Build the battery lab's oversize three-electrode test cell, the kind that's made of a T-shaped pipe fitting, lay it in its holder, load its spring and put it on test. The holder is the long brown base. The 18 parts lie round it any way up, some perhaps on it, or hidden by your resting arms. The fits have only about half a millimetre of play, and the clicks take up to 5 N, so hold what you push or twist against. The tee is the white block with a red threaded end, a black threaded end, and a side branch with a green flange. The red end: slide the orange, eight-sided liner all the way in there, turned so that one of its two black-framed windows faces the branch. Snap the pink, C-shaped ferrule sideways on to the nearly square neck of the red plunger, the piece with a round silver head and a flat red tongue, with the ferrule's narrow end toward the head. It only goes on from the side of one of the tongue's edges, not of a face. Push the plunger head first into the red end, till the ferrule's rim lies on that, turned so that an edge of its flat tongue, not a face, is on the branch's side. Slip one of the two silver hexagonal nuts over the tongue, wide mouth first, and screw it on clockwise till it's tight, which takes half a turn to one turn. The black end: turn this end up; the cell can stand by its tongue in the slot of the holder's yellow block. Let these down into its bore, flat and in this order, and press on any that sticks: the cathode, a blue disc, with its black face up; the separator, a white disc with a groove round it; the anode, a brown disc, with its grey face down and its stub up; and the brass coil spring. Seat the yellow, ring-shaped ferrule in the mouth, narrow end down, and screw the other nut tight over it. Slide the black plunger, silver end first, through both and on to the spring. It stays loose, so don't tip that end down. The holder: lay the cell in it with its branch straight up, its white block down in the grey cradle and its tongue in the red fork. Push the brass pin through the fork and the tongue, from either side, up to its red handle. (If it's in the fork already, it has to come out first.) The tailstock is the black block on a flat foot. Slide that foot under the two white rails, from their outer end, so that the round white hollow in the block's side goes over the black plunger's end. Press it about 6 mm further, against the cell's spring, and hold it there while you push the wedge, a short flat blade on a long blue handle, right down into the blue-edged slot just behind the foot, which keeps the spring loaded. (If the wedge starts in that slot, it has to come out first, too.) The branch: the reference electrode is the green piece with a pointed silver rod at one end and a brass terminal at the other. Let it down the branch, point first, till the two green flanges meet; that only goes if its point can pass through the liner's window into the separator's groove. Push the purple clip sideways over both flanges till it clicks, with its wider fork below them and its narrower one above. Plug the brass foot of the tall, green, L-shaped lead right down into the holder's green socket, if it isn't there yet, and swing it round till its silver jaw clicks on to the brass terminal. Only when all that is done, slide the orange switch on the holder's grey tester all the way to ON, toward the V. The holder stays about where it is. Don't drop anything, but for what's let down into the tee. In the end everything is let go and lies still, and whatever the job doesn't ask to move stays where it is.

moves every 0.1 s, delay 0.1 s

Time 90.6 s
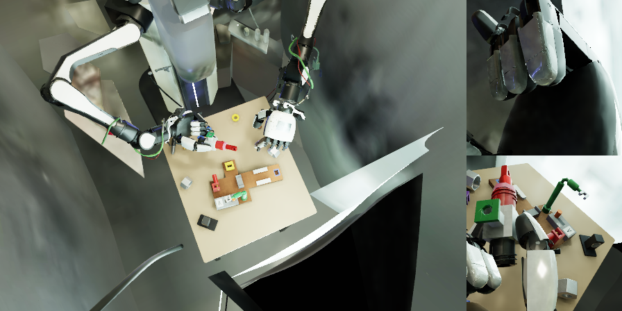C574 R481833356564551443465454418030 L521817357412547497502497400051

L527511504513485501500
L526513504513485500500
L525514503513484500500
L523516504513485499500
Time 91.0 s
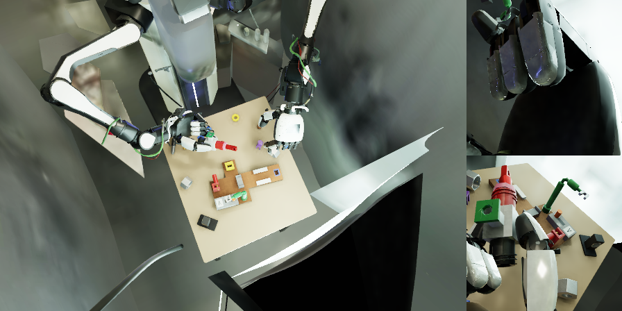C574 R481833356564551443465454418030 L528822359412546489520515403051

L522518504514486499500
L522520504514486499500
L521521503514485498500
L521523504514486497500
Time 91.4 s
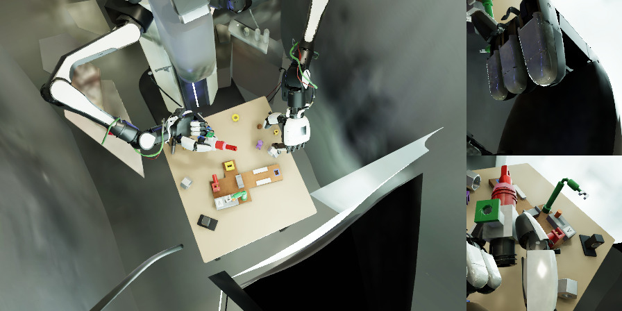C574 R481833356564551443465454418030 L534829361415550481538531413051

L520524504514486497500
L519525504514486496500
L519526505514487495500
L517525504513488495500
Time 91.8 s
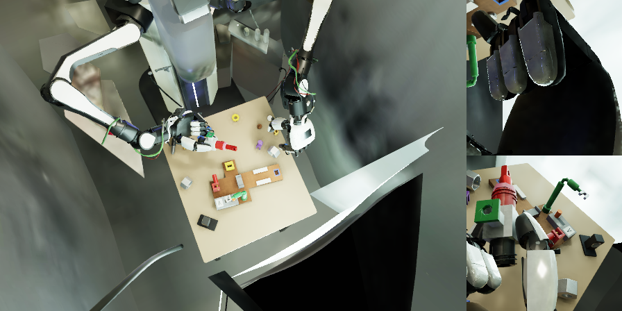C574 R481833356564551443465454418030 L539838362421557476554544428051

L515522503511490495500
L513519503509492495500
L510512502506494497500
L507509500504496498500
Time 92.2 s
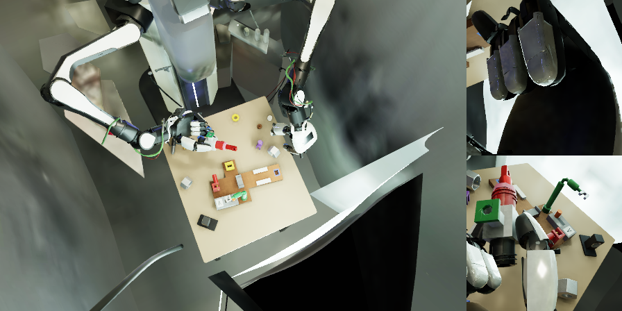C574 R481833356564551443465454418030 L543846363428565476564549441051

L506509499503496499500
L506509500503497499500
L506508500503497499500
L507507499502496499500
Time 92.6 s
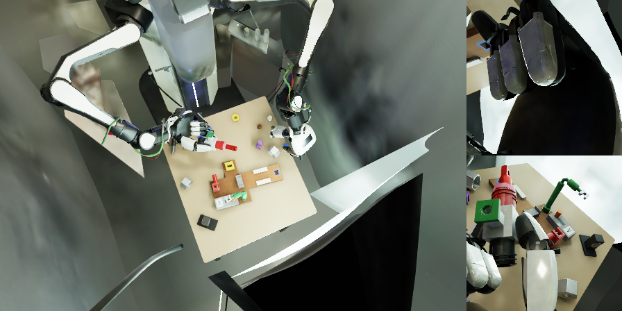C574 R481833356564551443465454418030 L543849363430567476566550444051

L507508499502497498500
L507507500503497498500
L506504501502497499500
L506501501
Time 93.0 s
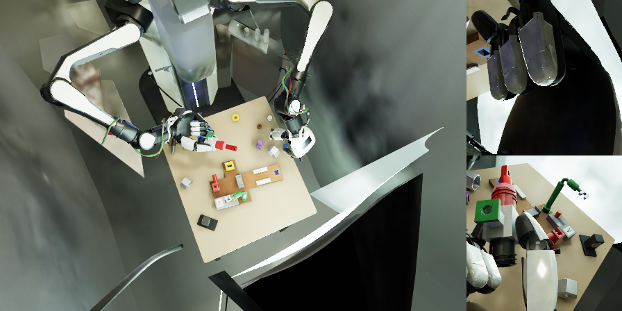C574 R481833356564551443465454418030 L543852362431569476568550446051

L507500501
L508500501
L508500502
L506500502
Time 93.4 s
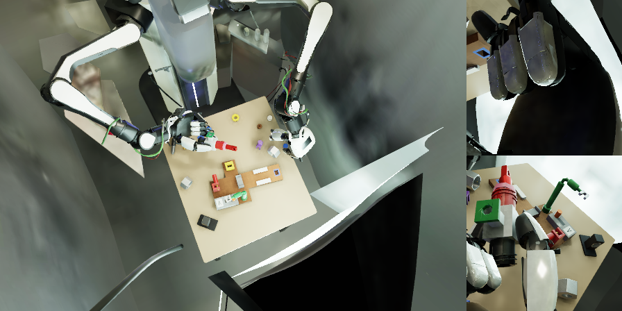C574 R481833356564551443465454418030 L543852362432569476569550447051

L503500501
L503499500
L502499500
hold
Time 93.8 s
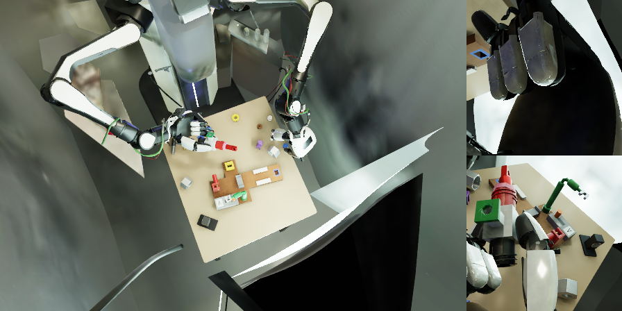C574 R481833356564551443465454418030 L544852362432569475569550448051

hold
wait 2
L498506495499501501500
L496511491
L496512491
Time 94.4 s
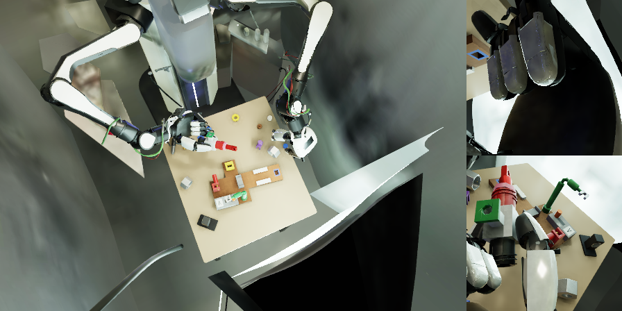C574 R481833356564551443465454418030 L545853361432569475570550448051

L492510492
L491508493
L492507494
L492506495
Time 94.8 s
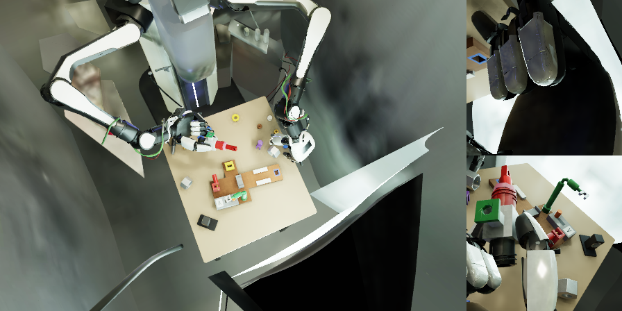C574 R481833356564551443465454418030 L543856359432569475569550448051

L494505496
L494505497
L493506496
L493506497
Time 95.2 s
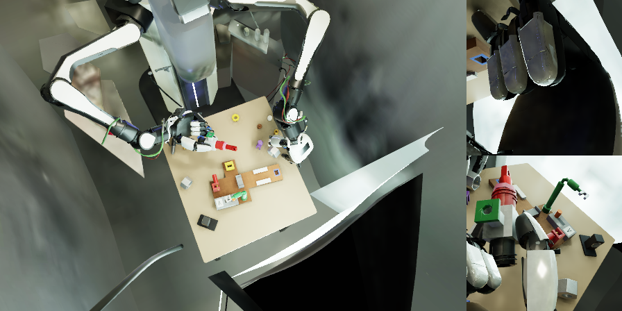C574 R481833356564551443465454418030 L542857358432569475570550449051

L494505497499502500471
L494505497499502500471
L493505498500502501482
L496503500500501500492
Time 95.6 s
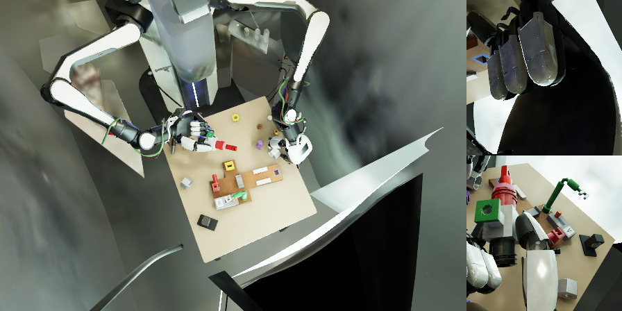C574 R481833356564551443465454418030 L541858357432569474570549448037

L497502500500501500493
L497503501500501500493
L497502501
L498502501
